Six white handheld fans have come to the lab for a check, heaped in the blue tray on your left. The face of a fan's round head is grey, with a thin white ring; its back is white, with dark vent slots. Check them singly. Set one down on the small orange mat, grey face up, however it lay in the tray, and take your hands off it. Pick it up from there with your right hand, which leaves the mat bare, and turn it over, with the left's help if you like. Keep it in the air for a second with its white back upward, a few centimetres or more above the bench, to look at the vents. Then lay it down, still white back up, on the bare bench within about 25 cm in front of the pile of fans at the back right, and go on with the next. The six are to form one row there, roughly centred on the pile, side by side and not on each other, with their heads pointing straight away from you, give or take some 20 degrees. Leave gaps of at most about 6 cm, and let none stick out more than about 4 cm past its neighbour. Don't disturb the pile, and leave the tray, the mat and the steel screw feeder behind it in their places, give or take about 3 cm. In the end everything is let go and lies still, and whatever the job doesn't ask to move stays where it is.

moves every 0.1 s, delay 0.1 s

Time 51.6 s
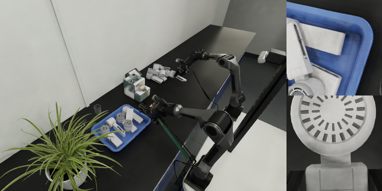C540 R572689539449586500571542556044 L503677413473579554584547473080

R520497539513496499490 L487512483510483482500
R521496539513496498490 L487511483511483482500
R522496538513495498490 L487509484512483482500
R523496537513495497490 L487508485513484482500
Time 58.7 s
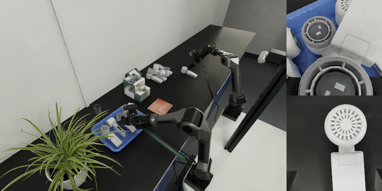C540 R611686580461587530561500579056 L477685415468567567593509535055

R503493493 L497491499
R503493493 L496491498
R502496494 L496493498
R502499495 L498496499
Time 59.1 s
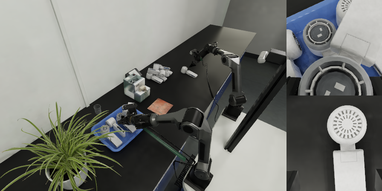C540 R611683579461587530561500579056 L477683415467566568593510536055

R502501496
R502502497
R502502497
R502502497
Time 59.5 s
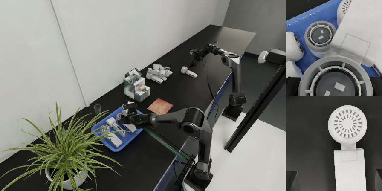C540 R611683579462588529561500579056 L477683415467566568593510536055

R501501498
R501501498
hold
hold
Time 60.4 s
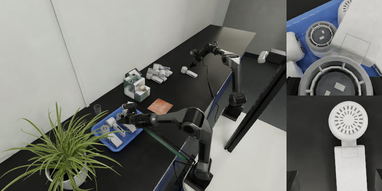C540 R612683578462588529561500579056 L476682416467566568593511535055

L519505537497516500490
L523508539497517499490
L524508538496517499490
L524508537496517499490
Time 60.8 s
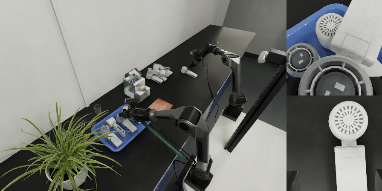C540 R612683578462588529561500579056 L482682428478567571598513518055

L525508536496517499490
R491500496500497501514 L527508535496517500490
R483500492501494501514 L528508534496517500490
R476500488501492501507 L530508533496517500490
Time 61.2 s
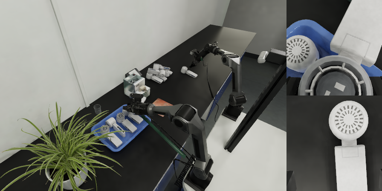C540 R611683577462588528560500580069 L489685439492571570599514498055

R470499485501491502500 L530508532496517500490
R466498483502490502500 L531509531496516500490
R464498482502490503500 L532509530495516501490
R463498481503489503500 L532509528495516501490
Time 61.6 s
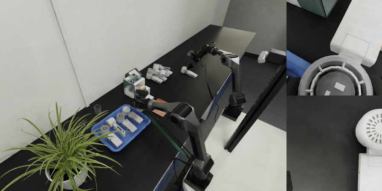C540 R602684571459588524550500586069 L498687448504574567597514479055

R462499480503489503500 L533509526495516501490
R463499479503489503500 L533510524495515501490
R464499478502489503500 L533511523495514501490
R465499477502489503500 L532511522495514501490
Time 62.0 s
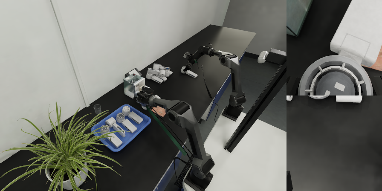C540 R591684564455587519539499592069 L508691456514579560591513461055

R465499476502490504500 L532511521495514501490
R465500475502490504500 L528513518494512501490
R466500475502490504500 L525516515493510500490
R467499474502489503500 L516518510494506499490
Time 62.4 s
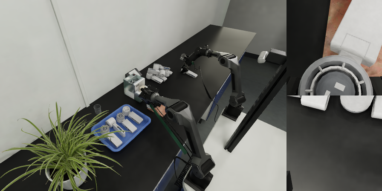C540 R580684555451586515527499596069 L516696462521583552584511447055

R468499473502489503500 L509518505496503499490
R469500471501490503500 L506515502
R469501470501490504500 L504512501499500499490
R470501470501490504500 L503506502500500500521
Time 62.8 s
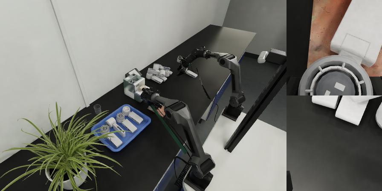C540 R571684545448585510515498599069 L518703462524585547583507445055

R471501470501490504500 L503503502501500500521
R472501469501490503500 L500490493501500500517
R473501468501490503500 L499478484
R481501478501493503500 L499479485
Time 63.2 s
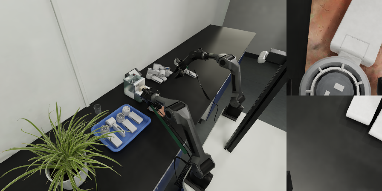C540 R563684535446584504503497600069 L518701461524585548583507445074

R482501478501493503500 L510475486497497499500
R481501475500493503500 L522475485494495498500
R484502481500495502500 L521483488494495498500
R482502476500493503500 L528485492494494499500
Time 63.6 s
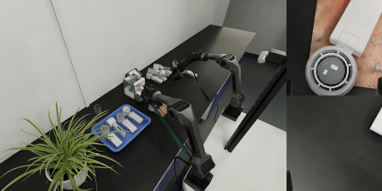C540 R558684527444583501494495600069 L520691457521586547586506450074

R481502471500492503500 L533486493493492499500
R480503466500491503500 L537486493492489499465
R479503464500490503500 L538485492493488499465
R480503462500490503500 L538487490494487500479
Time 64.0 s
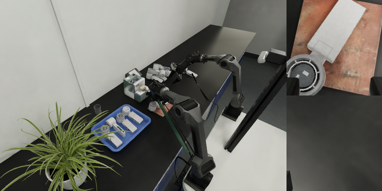C540 R552684516443582495482494598069 L532684455517589542592501461042

R481503462500490503500 L537489489494486500500
R483503462500490503500 L535490489496486501500
R484504462500490503500 L533490490497485502500
R485505461500491502500 L532491489499485503500
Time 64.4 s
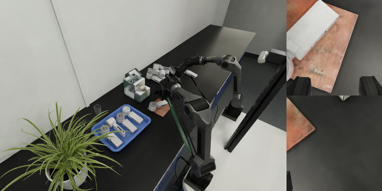C540 R548685505442581490472492596069 L543679451511591539596499473040

R486505461500491502500 L531492489500485503500
R488505461499491502500 L530493488502485503500
R489505460499490503500 L529494488503484503500
R490505459499490502500 L528495487504484503500
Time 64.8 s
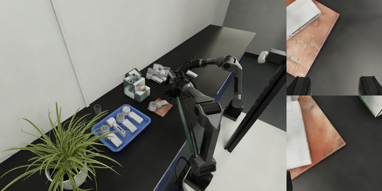C540 R545685491443580484461490591069 L555674446503592540600500491040

R491505462500491502500 L526497488505485502500
R493505473499494502500 L516501493505490503500
R495505480499496501500 L512504495505492503500
R496505484499497501500 L511506496505494503500
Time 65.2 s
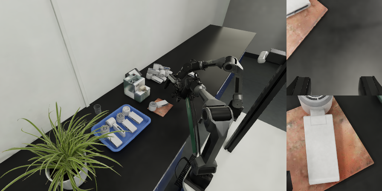C540 R543686481443579479453488587069 L564671441498590543600500505040

R496504486499497501500 L510506496505494503500
R496505487498497500500 L509506498505495503500
R497505490 L505507502504497503500
R497505490 L503507503504498503500
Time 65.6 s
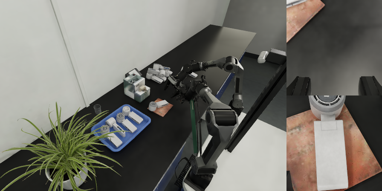C540 R543686478443579478449487585069 L568670438495589546599498515040

R497505489498499500500 L502508503504499504500
R497505488498498500500 L503508503504499504500
R497505489 L503508503504500504500
R498505489498498500500 L503507503504500503500
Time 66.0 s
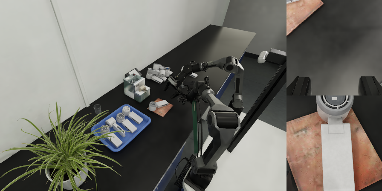C540 R543686475443579477448487584069 L570670437494588548598497518040

R498505491 L501507505503501504500
R498505494 L499508506503501504500
R497504496 L498508507502502505500
R497504497 L497508508502502505500
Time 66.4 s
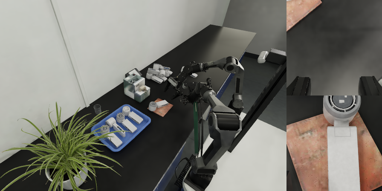C540 R543686473444579476446487583069 L571670436494587549598496520040

R498504497 L497508508502503505500
R498504497 L497508508502503505500
R498504498 L497507507501503504500
R499505499 L498507505
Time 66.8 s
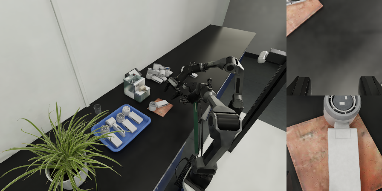C540 R542686473443578475447488584069 L571671437492586551598498518040

R499505499 L499505502
R499505499 L500503501
R500503500
hold
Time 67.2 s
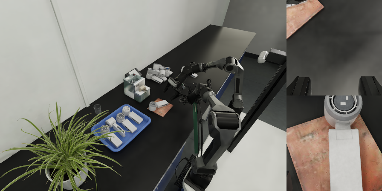C540 R542687473443579475447488584069 L571672438491586551598499518040

hold
hold
R491503499499499496500
R481505497498498492500
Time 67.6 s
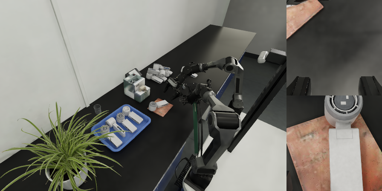C540 R541687473444579475447489584069 L571672438491586551599500517040

R475511496498499487500
R475515497499500483500
R481518497500500486500
R486518497501501490500
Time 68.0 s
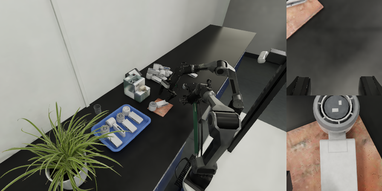C540 R532694471457586473446499584069 L571672438491586551599500517040

R489516497501500495500
R488513496501500499500
R489510496
R488508496502500502500
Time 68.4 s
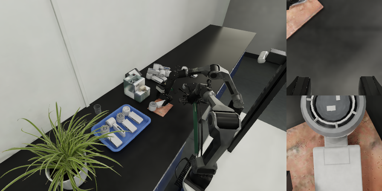C540 R530702470462588472445503584069 L571672438491586551599500517040

R487504497502500503500
R486501498502501504500
R488500498502501504500
R489499499502501504500
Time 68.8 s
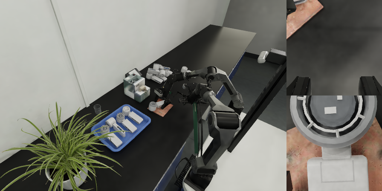C540 R527708468462588473445502584069 L571672438491586551599500517040

R491495500501500503460
R493490500501500503460
R494488502501500503460
R496488502501500503460
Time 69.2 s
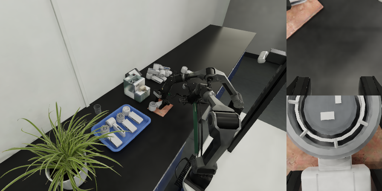C540 R526709468462588473446502584044 L571672438491586551599500517040

R496488502502500503460
R496488502502500503460
R500478502499504501490
R503467502497507500490
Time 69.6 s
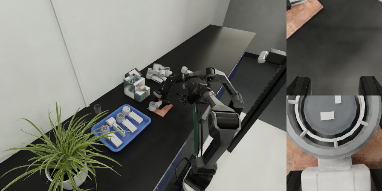C540 R526709468462588473446502584044 L571672438491586551599500517040

R506465503494512498490
R509466505491516497490
R510472507489519496490
R511477507488521495490
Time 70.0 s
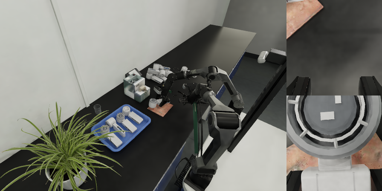C540 R527700468460587472460511591044 L571672438491586551599500517040

R513482506487521494490
R513484504487521494490
R513484503487521494490
R512484503487521494490
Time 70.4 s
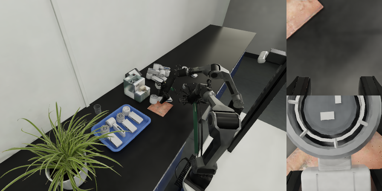C540 R531696469460587471484524596044 L571672438491586551599500517040

R512484503486521494490
R512485503486521494490
R512486503486521494490
R512486502486521494490
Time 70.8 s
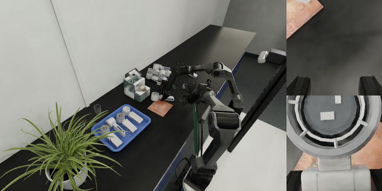C540 R534692470458585469512539591044 L571672438491586551599500517040

R512486502486521494490 L496498502502494498500
R512486502486520494490 L493495505504489497500
R512487502486520494490 L489492508507483495500
R512487502486520494490 L487490510510480495500
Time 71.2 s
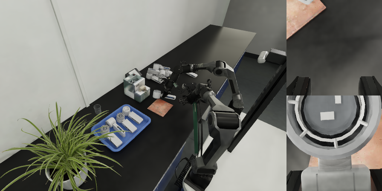C540 R536689470457584468532548582044 L569672438489585552597497525040

R513488501485520493490 L486488512512479494500
R513488501485520493490 L486487512512478493500
R513488501485520493490 L487487511512479492500
R512488500485520493490 L487487511513480492500
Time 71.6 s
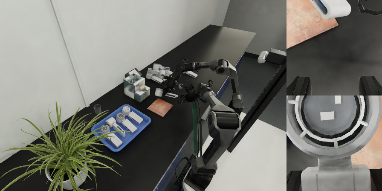C540 R539686471455583466553555564044 L565669442481580558587487547040

R512489500485520493490 L488485512514481492500
R512489500485520493490 L489484512514481491500
R512490500485520493490 L490484511515482490500
R512490500484520493490 L490483511515482490500
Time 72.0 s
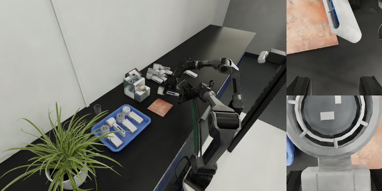C540 R542682471453581465570558542044 L562665446475573564573471562040

R512491500484519493490 L491482511516483490500
R512492500485518493490 L492483510515485490500
R510494499489513495490 L494486507511490493500
R509495499490511495490 L496487505510492494500
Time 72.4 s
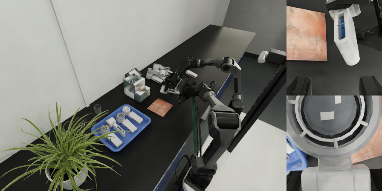C540 R544679471451580464580557518044 L560661450471566569556453568040

R508496498491509496490 L496488505509493495500
R508496499490510496490 L496487505509493495500
R508497498491508496490 L496488504508494496500
R508496498491509496490 L496488504508494495500
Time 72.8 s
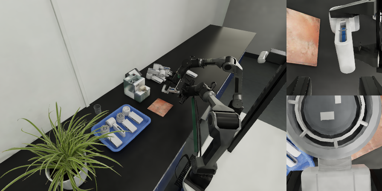C540 R546677471450578464583555504044 L559658452469562572547444568040

R508496498490510495490 L497486505509494494500
R507498498492507496490 L497488503507496497500
R506500498495503497490 L497490502505498499500
R505501498497501498490 L498492501503499501500
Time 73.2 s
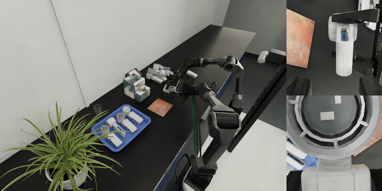C540 R546676471449578463585553495044 L559657453469560574541438567040

R504501498497500499490 L498493500
R504501498 L498493499
R504502498 L497494499
R504501498 L498494499
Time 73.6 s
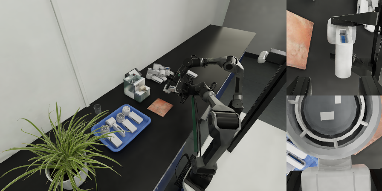C540 R547676471450578462585552494044 L558656453468559574541438567040

R502501498 L499495499
L499497499
hold
hold
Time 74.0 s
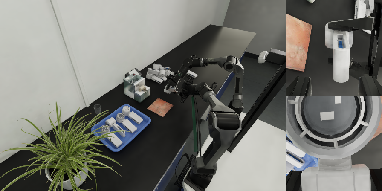C540 R547676471450577462585552494044 L558655453468558575541437566040

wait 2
L499504509
L498507519500501500500
L495512529
L494513532501501501500
L493510524
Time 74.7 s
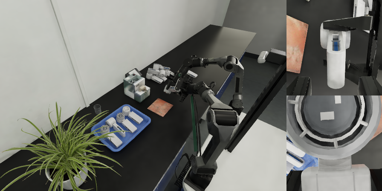C540 R547676471450577461585552494044 L558659460469559575542438566040

L492508520
L492505518
L492504517
L493503513
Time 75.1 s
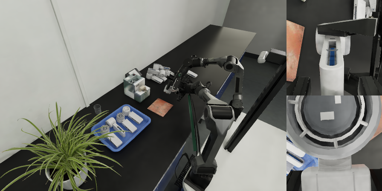C540 R547676471450577461585552494044 L556663466469558575543438566040

L494502511
L494500509
L494500509
L495499508
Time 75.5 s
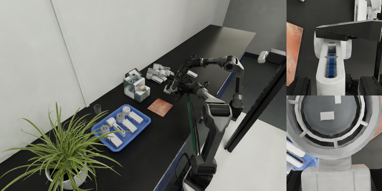C540 R547676471450577461585552494044 L555665468469559575543439566040

L496497505502499499461
L496495503502499499460
L496494502502499499477
L497493503503500500480
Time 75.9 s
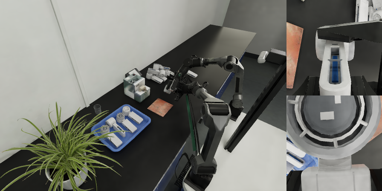C540 R547676471450577462585552494044 L555666469469559575543439566020

L497493503503500500480
L497493502502500499480
R500500499500500500540 L497496500
R500500499500500500540 L498499499500500500490
